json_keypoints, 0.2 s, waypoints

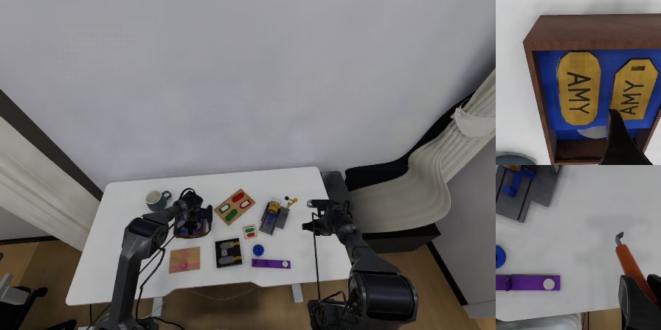R 268 -340 232, 25 -2 -97, -11 -99 0, 12. L 404 176 72, -1 24 -97, -100 -1 1, 36. Camera -44 -66 1058, 61 -4 -79, -9 -100 -2
{"right": {"points": [237.8, -337.2, 348.5, 269.3, -324.4, 232.3, 265.9, -355.9, 232.2]}, "left": {"points": [405.5, 147.1, 188.6, 376.3, 175.7, 72.4, 432.1, 176.1, 71.9]}}

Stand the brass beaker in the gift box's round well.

{"right": {"points": [237.7, -337.2, 348.4, 268.6, -330.2, 232.2, 266.5, -350.1, 232.2]}, "left": {"points": [404.9, 116.9, 214.8, 382.6, 132.2, 94.6, 438.0, 133.3, 97.3]}}
